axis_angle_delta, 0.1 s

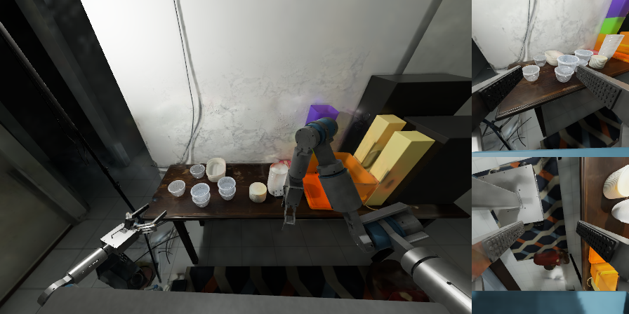R 404 -162 248, 0 0 -100, 99 -17 0, 92. L 478 387 191, 92 -32 -24, -33 -94 -1, 93. Base. Camera 49 -2 813, 80 5 -60, 4 -100 -2

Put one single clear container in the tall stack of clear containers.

right position: 0.0 0.0 0.0
left position: 0.0 0.0 0.0; rotation: 0.45 -0.50 0.74 0.1
base: 1.0 0.2 0.0
